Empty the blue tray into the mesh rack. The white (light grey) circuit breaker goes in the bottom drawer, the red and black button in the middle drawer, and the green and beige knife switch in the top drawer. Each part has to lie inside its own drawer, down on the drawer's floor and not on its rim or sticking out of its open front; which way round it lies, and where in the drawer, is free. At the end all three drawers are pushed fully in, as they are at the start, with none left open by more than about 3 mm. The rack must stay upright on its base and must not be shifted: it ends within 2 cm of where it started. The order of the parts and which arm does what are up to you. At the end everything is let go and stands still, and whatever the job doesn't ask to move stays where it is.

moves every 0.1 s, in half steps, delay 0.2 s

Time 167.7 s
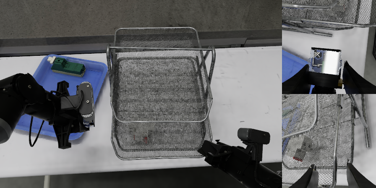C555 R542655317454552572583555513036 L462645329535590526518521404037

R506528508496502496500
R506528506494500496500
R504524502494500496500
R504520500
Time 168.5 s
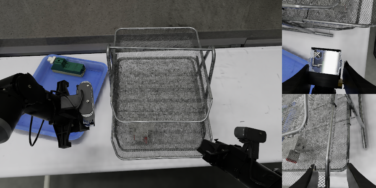C555 R542658319456554571584553511036 L462645329535590526518521404037

R502510498
R502510498
R502510498
R502510498
R502508498
R502508498
R502508498
R502508498
R502508498
R502508498
R502506498
R502506498
R502506498
R502504498
R502504498
R502504498
R502504498
R502504498
R502504498
R502504498
R502504498500500500495
R502504498500500500495
R502504498500500500492
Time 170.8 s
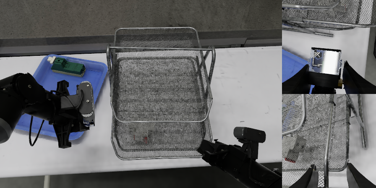C555 R542659319456555571584553511034 L462645329535590526518521404037

R502502500500500500492
R500502500500500500492
R500502498500500500492
R500502498500500500492
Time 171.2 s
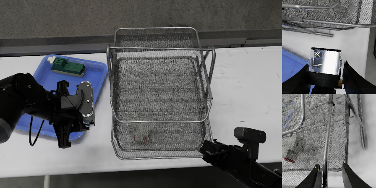C555 R543659319456555571584553511023 L462645329535590526518521404037

R500502498498500500492
R502504498498500500493
R502504498498500500495
R502504498496502500495
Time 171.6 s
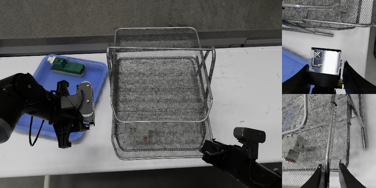C555 R542659319456554572584552512018 L462645329535590526518521404037

R502504498496502500506
R502504498
R502504498
R502504498
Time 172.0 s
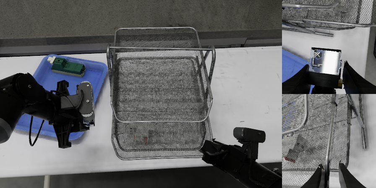C555 R542659319456554572585552513017 L462645329535590526518521404037

R502504498 L521494481494494498500
R502504498 L542488464490488496500
R502504490 L562484453486484495500
R503504484494500502500 L570482445482484495500
R503506478492498502500 L566486445482484495500
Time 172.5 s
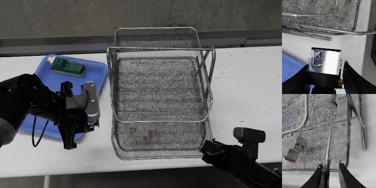C555 R542659319456554572585552513017 L468643327535590525522518404037

R503506472490498502500 L570492455482486495500
R503506470490500502500 L574492465484488497500
R503506470490500502500 L573494475486490497500
R503506472490500502500 L571496483486490499500
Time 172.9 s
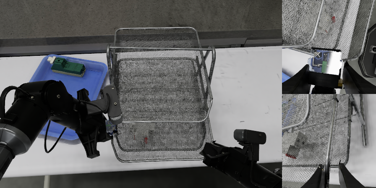C555 R542659317455556570585551514017 L481642320536591520529509405037

R503506474490502504500 L563502487488492499500
R503506476490502504500 L552504490490494500500
R503506478490502504500 L540502492492496500500
R503506482490502504500 L532500495494496502500
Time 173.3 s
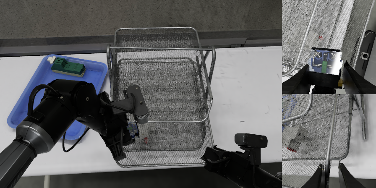C555 R543659313454557568585551515017 L493641317536592516533503406037

R503506484490502504500 L524500497496496502500
R503506484492504504500 L518500497
R503506484492504504500 L514500495496498502500
R503506486492504504500 L512498497
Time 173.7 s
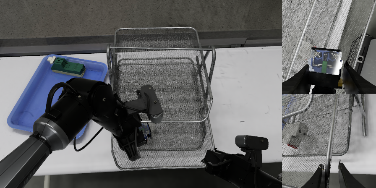C555 R543659312454558567585550515017 L498642317536592514535500406037

R503506486492504504500 L512498497
R503506486492502504500 L512498497498498502500
R503506486492502504500 L508498496
R503506488492502504500
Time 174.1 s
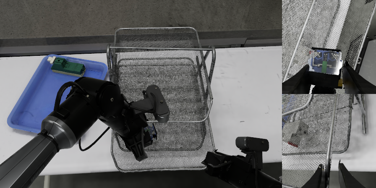C555 R543659311454559566585551515016 L501642317537592513535499407037

R502506490492504504500 L496498498
R502506492494504504500 L494496498
R502506494494504504500 L494496498
R502506494494504502500 L494496498
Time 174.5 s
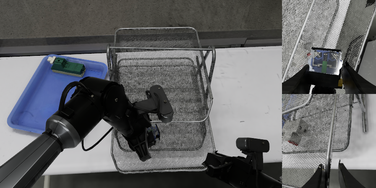C555 R543659310453559566585551515016 L502642317537592512536498407037

R502506494494504502500 L494496498
R502506494494504504500 L494496498
R502506494494504504500 L494498500
R502506494494504504500 L496496500
